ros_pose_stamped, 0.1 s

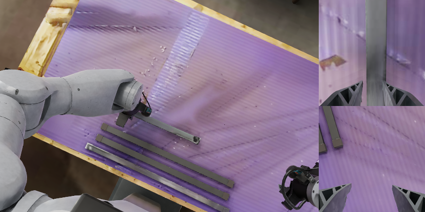R 274 -322 188, 8 25 -97, 95 -31 0, 41. L 282 170 44, 0 -6 -100, -100 -3 0, 20. Camera 130 -3 1247, 17 8 -98, 43 -90 0
right_pose: {position: {x: 0.2741, y: -0.3223, z: 0.1884}, orientation: {x: -0.802, y: -0.582, z: -0.107, w: 0.076}}
right_gripper: {position: 0.0411}
left_pose: {position: {x: 0.2821, y: 0.1697, z: 0.0445}, orientation: {x: 0.716, y: -0.697, z: 0.021, w: 0.021}}
left_gripper: {position: 0.0198}

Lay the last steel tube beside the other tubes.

right_pose: {position: {x: 0.2744, y: -0.3225, z: 0.1886}, orientation: {x: -0.802, y: -0.583, z: -0.107, w: 0.076}}
right_gripper: {position: 0.0416}
left_pose: {position: {x: 0.2600, y: 0.0723, z: 0.0383}, orientation: {x: 0.713, y: -0.700, z: 0.022, w: 0.026}}
left_gripper: {position: 0.0000}
